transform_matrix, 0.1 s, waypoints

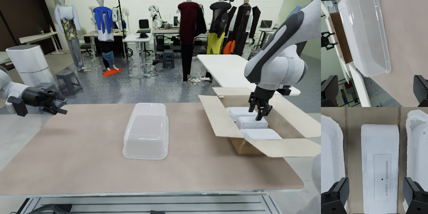R 481 -530 105, 0 0 -100, -100 4 0, 62. L 501 390 167, 0 -92 -40, 24 39 -89, 85. Camera -102 -39 556, 83 -3 -56, -4 -100 -1
right matrix: -0.039 -0.999 0.002 0.481 -0.999 0.039 -0.005 -0.530 0.005 -0.002 -1.000 0.105; gripper: 0.062
left matrix: -0.971 0.240 0.003 0.501 0.093 0.386 -0.918 0.390 -0.222 -0.891 -0.397 0.167; gripper: 0.085

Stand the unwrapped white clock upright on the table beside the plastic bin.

right matrix: -0.038 -0.999 -0.001 0.477 -0.999 0.038 -0.005 -0.530 0.005 0.001 -1.000 0.105; gripper: 0.061
left matrix: -0.975 0.221 -0.023 0.493 0.111 0.393 -0.913 0.398 -0.192 -0.893 -0.407 0.171
